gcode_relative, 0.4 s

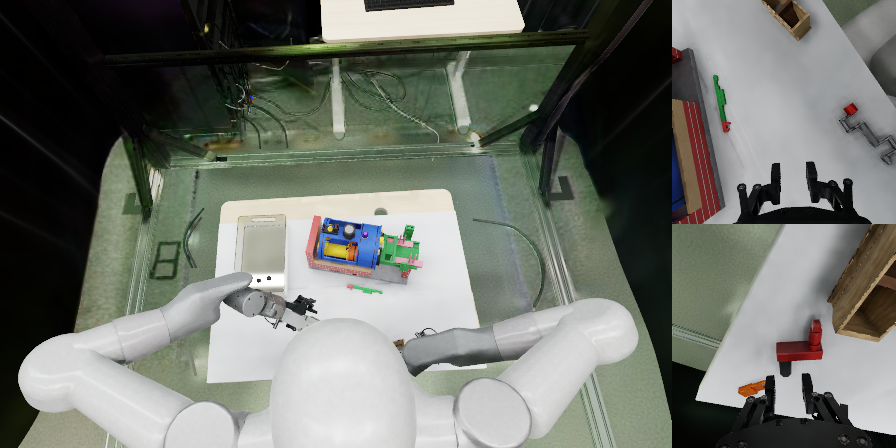R 199 -255 48, 19 -31 -93, 85 53 0, 25. L 283 83 141, 0 -52 -85, -86 43 -27, 24. Camera 30 4 1229, 43 -1 -90, -6 -100 -2

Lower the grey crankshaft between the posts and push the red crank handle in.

T1 G91 G1 X-0.8 Y-1.0 Z0.1 A0.0 B0.0 C0.0 S24.5
T2 G91 G1 X-50.0 Y18.1 Z-53.8 A1.5 B10.5 C20.5 S23.3
